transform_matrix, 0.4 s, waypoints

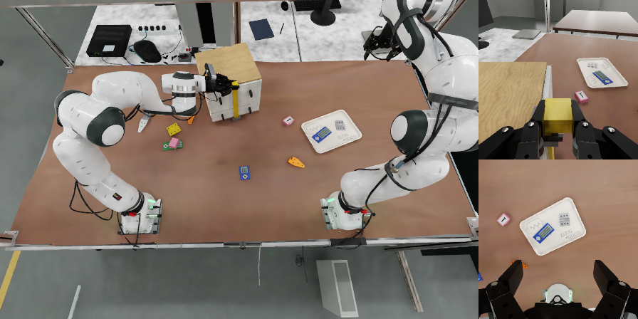R 501 -577 484, -3 0 -100, -10 -100 0, 88. L 534 22 310, 27 -90 -34, -96 -28 0, 30. Camera -274 -8 1192, 41 1 -91, -1 -100 -2
right matrix: 0.995 -0.099 -0.028 0.501 -0.099 -0.995 0.004 -0.577 -0.028 -0.002 -1.000 0.484; gripper: 0.088
left matrix: 0.097 -0.959 0.265 0.534 -0.330 -0.283 -0.901 0.022 0.939 0.000 -0.344 0.310; gripper: 0.030

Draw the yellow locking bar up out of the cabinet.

left matrix: 0.097 -0.959 0.265 0.532 -0.330 -0.282 -0.901 0.023 0.939 0.000 -0.344 0.356; gripper: 0.000
